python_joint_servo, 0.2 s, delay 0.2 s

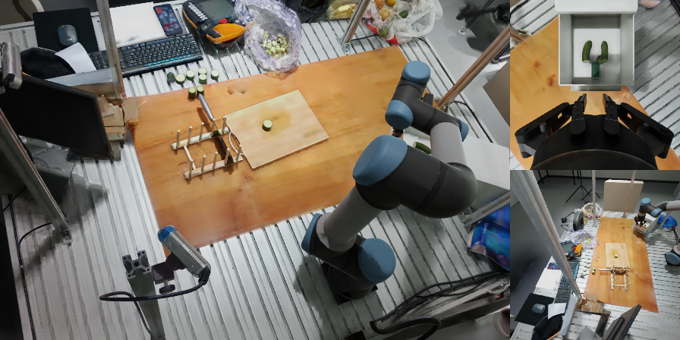R joints -228 -87 116 -122 -104 78, 378 -305 182, -14 -20 -97, -81 59 -1, 34. Camera -106 603 1348, 36 -29 -88, -35 -92 16
arm.servo_j([-3.974, -1.513, 2.021, -2.135, -1.814, 1.367])
arm.gripper.move(0.034)

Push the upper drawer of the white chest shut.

arm.servo_j([-3.979, -1.475, 2.063, -2.220, -1.862, 1.359])
